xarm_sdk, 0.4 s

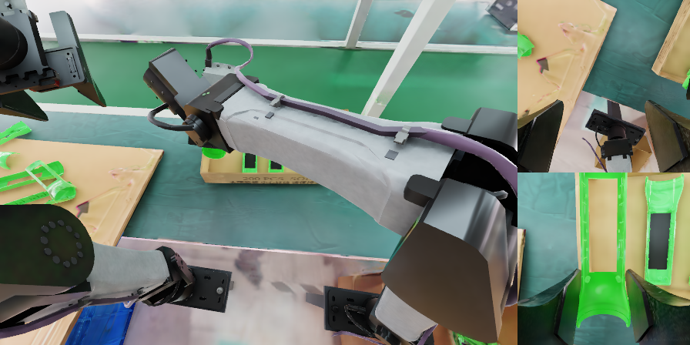R 312 177 156, 66 21 -72, 11 -98 -19, 46. L 233 367 312, 40 19 -90, 43 -90 0, 87. Camera 23 28 549, 46 8 -88, 13 -99 -2
right.set_servo_cartesian([311.9, 177.1, 156.5, -165.3, -42.3, -3.5])
right.set_gripper_position(451)
left.set_servo_cartesian([232.7, 367.0, 312.1, -180.0, -26.5, 25.6])
left.set_gripper_position(850)

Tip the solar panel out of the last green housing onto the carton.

right.set_servo_cartesian([330.1, 178.2, 135.3, -169.7, -45.8, -2.2])
right.set_gripper_position(6)
left.set_servo_cartesian([232.5, 366.8, 312.0, -180.0, -26.5, 25.6])
